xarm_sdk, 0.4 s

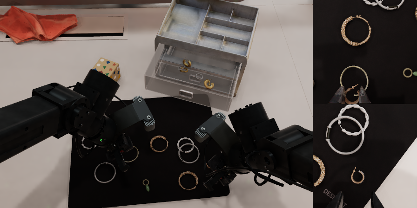R 293 -155 47, 32 28 -91, 65 -76 0, 26. L 335 53 64, 17 -39 -90, -92 -39 -1, 16. Camera 0 -13 713, 56 -1 -83, -2 -100 -1
right.set_servo_cartesian([293.4, -155.2, 46.5, -180.0, -25.1, 40.5])
right.set_gripper_position(254)
left.set_servo_cartesian([334.7, 53.0, 63.8, -179.6, -25.2, -67.3])
left.set_gripper_position(159)

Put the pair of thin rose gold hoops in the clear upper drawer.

right.set_servo_cartesian([290.8, -155.4, 34.6, -179.2, -24.3, 41.8])
right.set_gripper_position(247)
left.set_servo_cartesian([335.4, 55.2, 75.9, -178.9, -25.2, -67.1])
left.set_gripper_position(102)
